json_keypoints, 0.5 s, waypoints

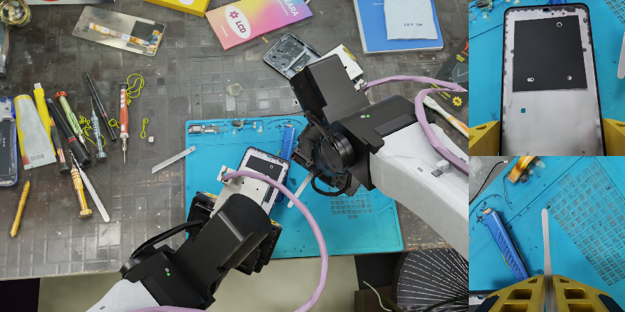R 301 -130 75, 24 -3 -97, -62 -77 -13, 6. L 231 -5 54, 53 -35 -78, -49 -87 6, 73. Camera 99 15 699, 33 -2 -94, -7 -100 0
{"right": {"points": [272.3, -126.7, 191.3, 309.0, -120.2, 76.5, 293.1, -140.0, 73.2]}, "left": {"points": [167.7, 36.2, 146.8, 208.1, -46.1, 56.5, 253.4, 35.2, 50.7]}}

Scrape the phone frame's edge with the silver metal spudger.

{"right": {"points": [263.3, -148.0, 148.9, 267.2, -139.8, 28.8, 255.1, -155.8, 29.0]}, "left": {"points": [169.2, 46.8, 120.7, 227.8, -3.4, 25.2, 246.6, 45.1, 25.4]}}
